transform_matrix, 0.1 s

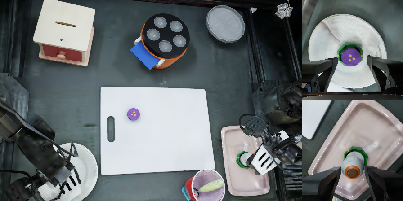R -181 -302 66, -1 1 -100, 57 -82 -2, 39. L -188 262 49, 1 0 -100, 85 53 1, 53. Camera -249 213 854, 30 -24 -92, -7 -97 23
right matrix: 0.819 0.574 -0.014 -0.181 0.574 -0.819 0.013 -0.302 -0.004 -0.018 -1.000 0.066; gripper: 0.039
left matrix: -0.529 0.849 0.008 -0.188 0.849 0.529 0.001 0.262 -0.004 0.007 -1.000 0.049; gripper: 0.053

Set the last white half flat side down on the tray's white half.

right matrix: 0.813 0.582 -0.007 -0.181 0.582 -0.813 0.007 -0.305 -0.002 -0.010 -1.000 0.060; gripper: 0.028
